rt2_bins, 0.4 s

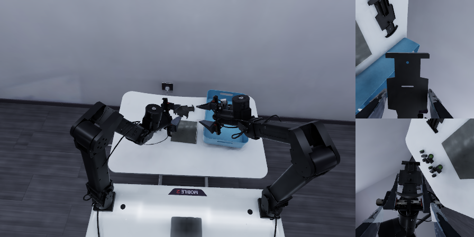R 341 -47 188, 38 83 -40, -49 -18 -85, 63. L 378 42 146, 70 -60 -38, 55 12 82, 49. Camera -169 36 938, 54 1 -84, 4 -100 1

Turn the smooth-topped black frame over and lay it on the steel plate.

0 128 128 128 128 128 128 69 124 124 129 118 120 128 150
